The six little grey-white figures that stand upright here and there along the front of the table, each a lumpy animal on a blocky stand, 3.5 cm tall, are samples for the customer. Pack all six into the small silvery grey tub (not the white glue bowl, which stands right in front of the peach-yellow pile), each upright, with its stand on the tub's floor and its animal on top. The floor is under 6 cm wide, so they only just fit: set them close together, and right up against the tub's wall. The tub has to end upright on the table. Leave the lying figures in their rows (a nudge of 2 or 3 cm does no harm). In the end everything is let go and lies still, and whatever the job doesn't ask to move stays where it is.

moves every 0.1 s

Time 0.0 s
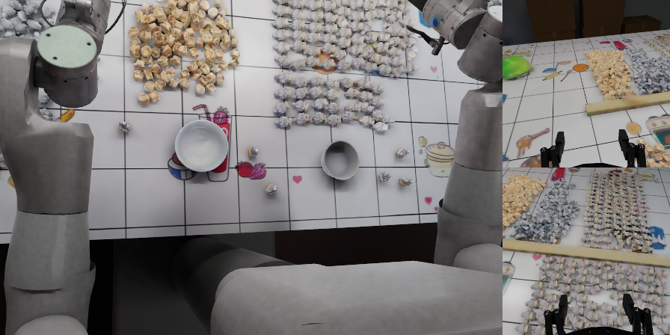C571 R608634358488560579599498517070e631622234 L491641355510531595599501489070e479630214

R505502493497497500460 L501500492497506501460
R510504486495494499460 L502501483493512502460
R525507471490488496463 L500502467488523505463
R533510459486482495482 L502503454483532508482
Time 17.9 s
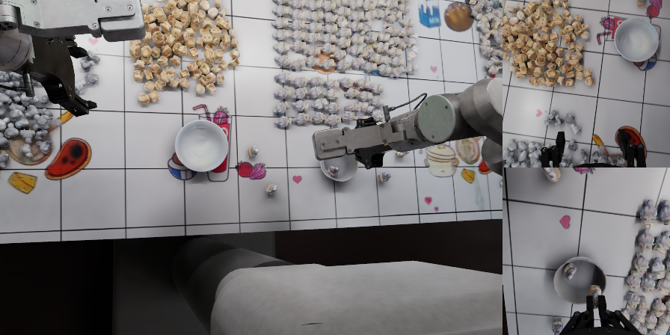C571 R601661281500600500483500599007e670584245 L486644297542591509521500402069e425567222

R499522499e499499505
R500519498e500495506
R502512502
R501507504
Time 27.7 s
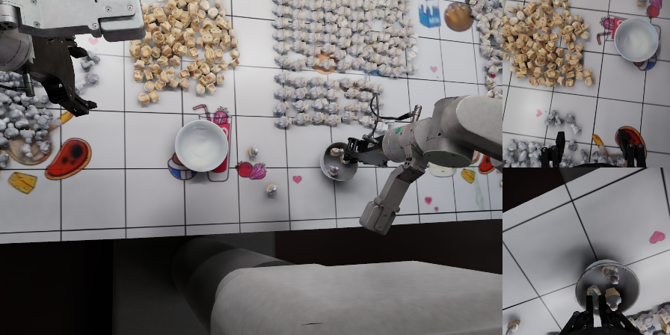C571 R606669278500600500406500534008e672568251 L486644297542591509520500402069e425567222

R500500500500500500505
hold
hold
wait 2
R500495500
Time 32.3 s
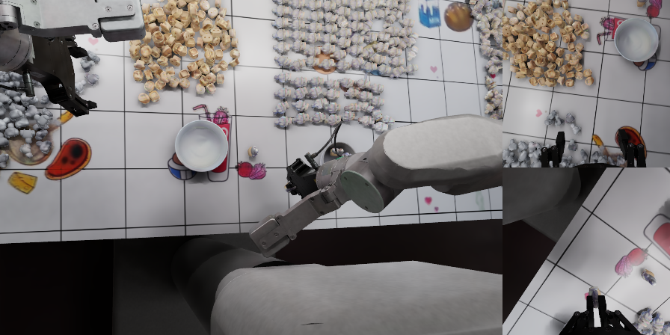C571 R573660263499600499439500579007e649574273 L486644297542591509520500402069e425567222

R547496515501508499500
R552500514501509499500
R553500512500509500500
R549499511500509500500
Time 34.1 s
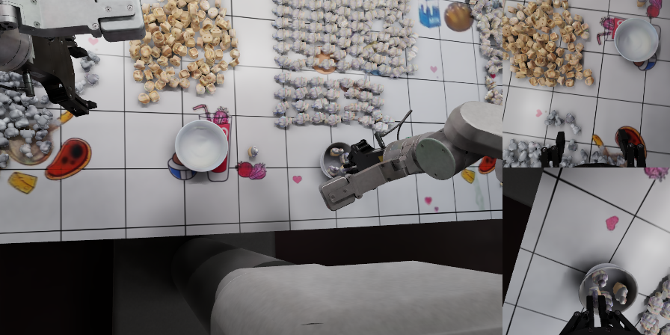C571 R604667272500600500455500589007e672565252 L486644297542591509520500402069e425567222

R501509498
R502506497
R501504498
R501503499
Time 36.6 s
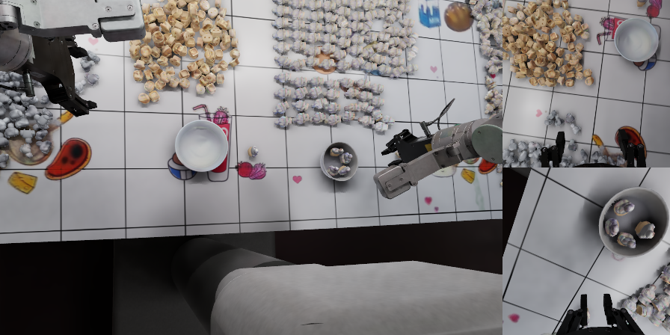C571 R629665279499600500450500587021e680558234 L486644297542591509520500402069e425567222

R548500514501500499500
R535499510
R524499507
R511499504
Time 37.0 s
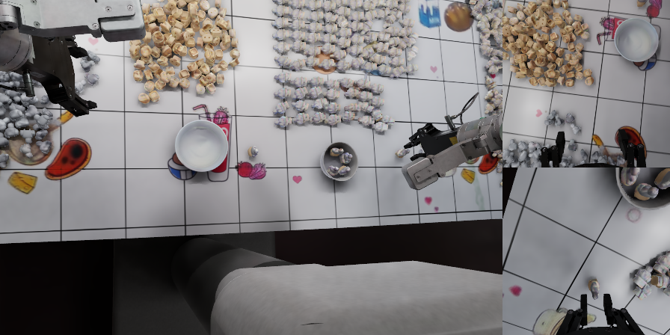C571 R641666282500600500450500586021e681557229 L486644297542591509520500402069e425567222

R504499503
R501499502
R501498502
R501498502
R500499502
hold
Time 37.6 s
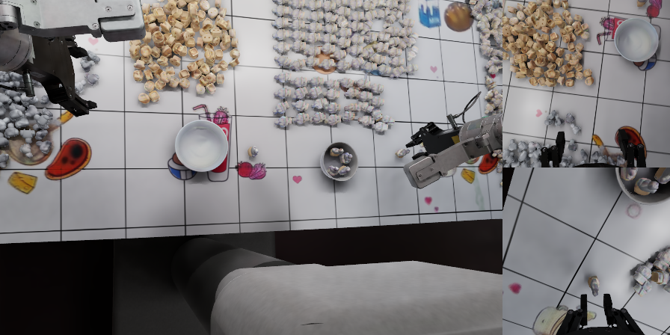C571 R642666283500600500450500587021e681557229 L486644297542591509520500402069e425567222

hold
R500504501
R500510501
R500514499
R500515497
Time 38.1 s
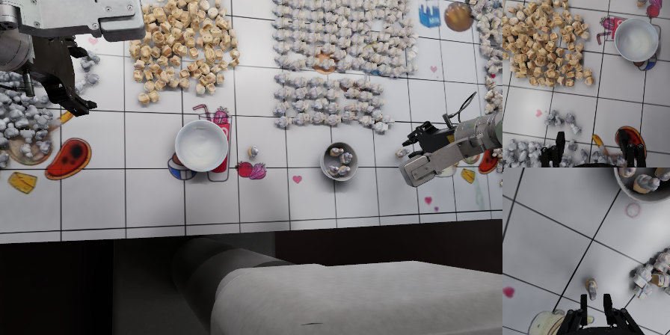C571 R642669284500600501450499587021e681558230 L486644297542591509520500402069e425567222

R500509497
R500504497
R500502498
R500501499
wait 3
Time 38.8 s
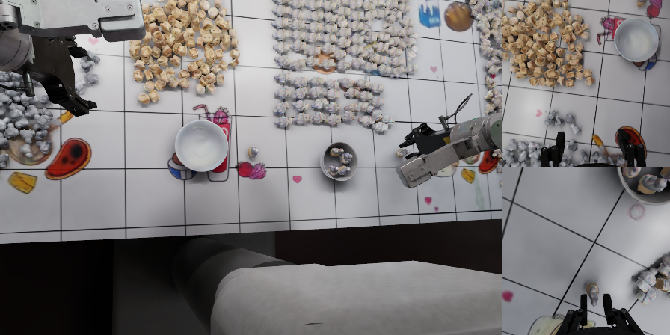C571 R642670283500600501450500587021e680558231 L486644297542591509520500402069e425567222

R501501499499500500485
R500501499499500500485
R499500500500500501491
hold
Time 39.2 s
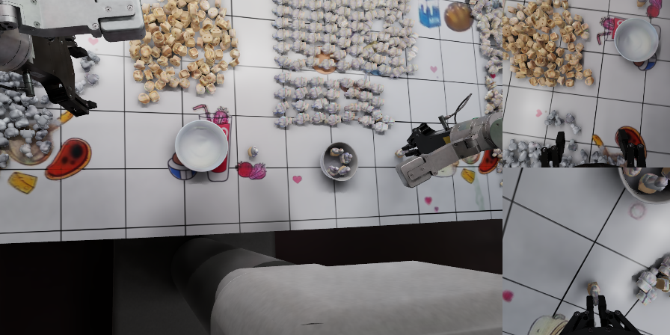C571 R642670283500600500450500587006e680558232 L486644297542591509520500402069e425567222

hold
hold
R500494500
R500487500
R496477502501499500500
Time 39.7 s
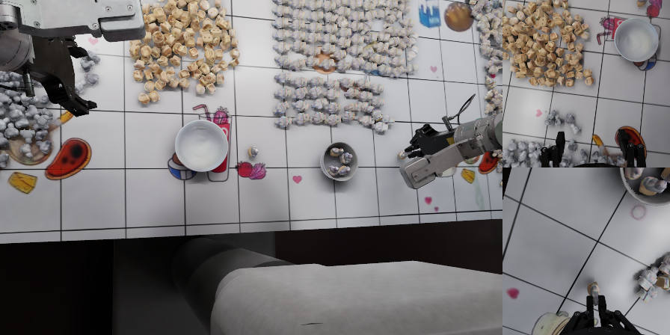C571 R642667282500600499450501586006e681557230 L486644297542591509520500402069e425567222

R493471503501498500500
R479476503501493500500
R466483502501489500500
R452491500501485500500
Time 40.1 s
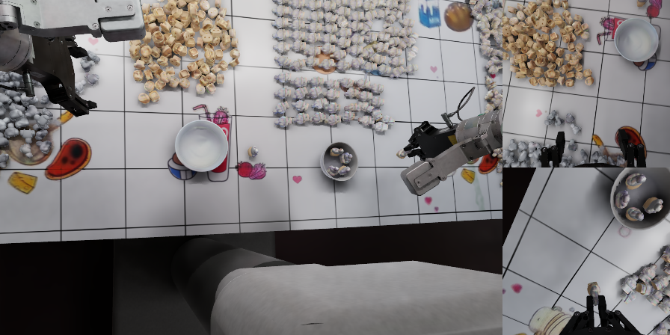C571 R632660281500600499441501581006e680557232 L486644297542591509520500402069e425567222

R446496500501483501500
R441499498501482501500
R441500497501482500500
R444499497500482500500
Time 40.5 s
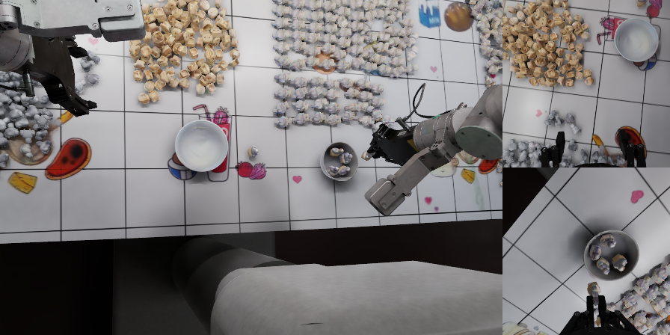C571 R611659280500600500424500565006e675560247 L486644297542591509520500402069e425567222

R449499497500483501500
R462499499500488501500
R474500499500492500500
R488500501501496500500
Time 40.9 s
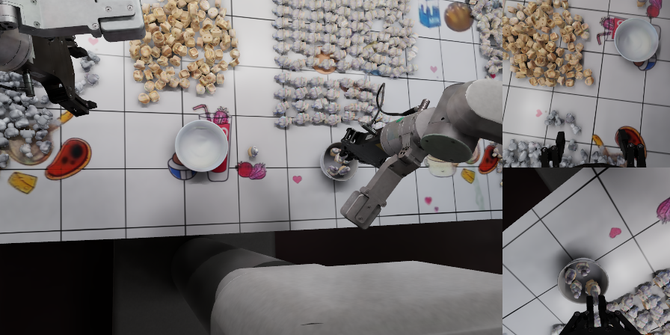C571 R598659278500600499415500552006e668562258 L486644297542591509520500402069e425567222

R496500501
R499499502
hold
hold
R499504502
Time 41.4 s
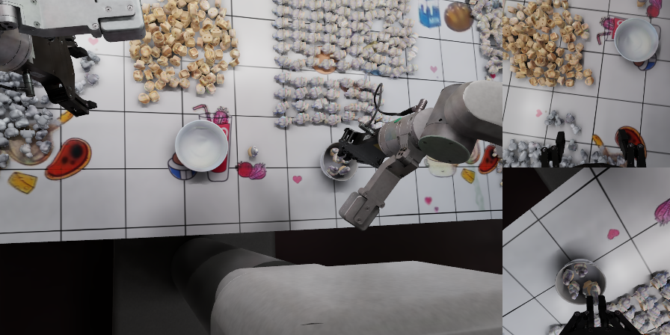C571 R597659278500600500414500552006e667562259 L486644297542591509520500402069e425567222

R499509502
R500517501
R501522499
R501520498e493502509
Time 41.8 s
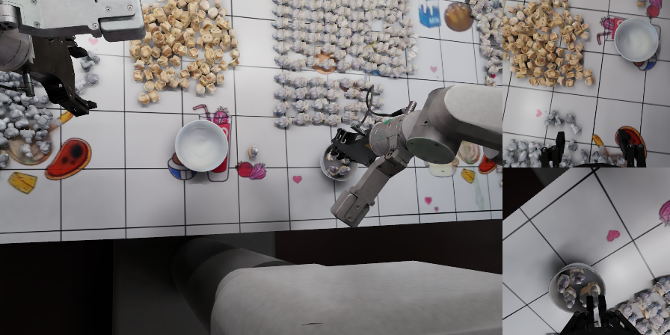C571 R597665279499600500414499552006e666564261 L486644297542591509520500402069e425567222

R501515498e494500508
R500508501
R499505501
R499504500
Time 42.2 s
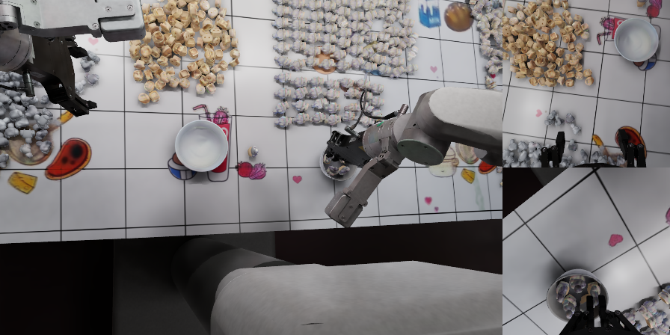C571 R596669279499600500414499552006e664564262 L486644297542591509520500402069e425567222

R500503499
R500502500
hold
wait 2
R501501500500501500505
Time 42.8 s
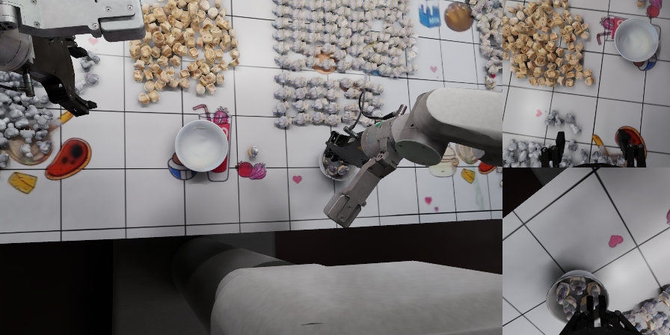C571 R596669279500600500415500552007e664565263 L486644297542591509520500402069e425567222

R501501500500501500505
hold
hold
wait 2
R500494500
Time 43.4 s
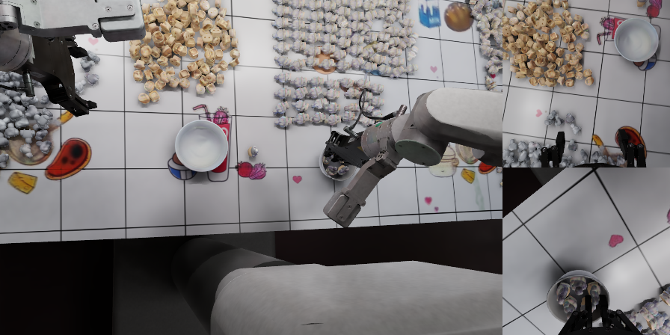C571 R596669279500600500415500552010e664565263 L486644297542591509520500402069e425567222

R500489499
R498486501
R497486502500499500500
R486491503500495500511
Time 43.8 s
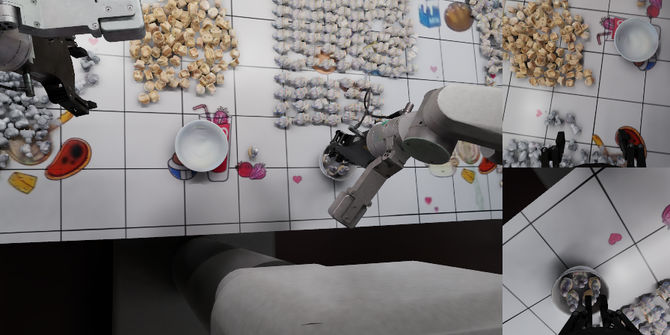C571 R596665278500600499414501552012e664563263 L486644297542591509520500402069e425567222

R476496503501492500511
R461499503501487501508e469499533
R452500503500484501500e459499538
R447500505501482500500
